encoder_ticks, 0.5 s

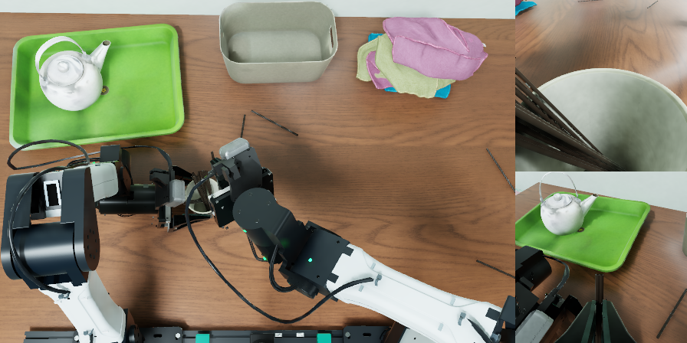R joints 58 82 50 9 21 16, 286 81 229, 77 52 -36, 52 -85 -12, 3. L joints 6 114 48 -37 76 103, 274 118 63, 6 -97 -23, -100 -6 0, 66. Camera 44 39 904, 33 -3 -94, -1 -100 3
2708,2978,2614,2152,2293,2234,3,2112,3351,2595,1631,2918,3222,66

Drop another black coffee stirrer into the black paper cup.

2740,3111,2621,2294,2287,2141,0,2112,3351,2595,1631,2918,3222,65
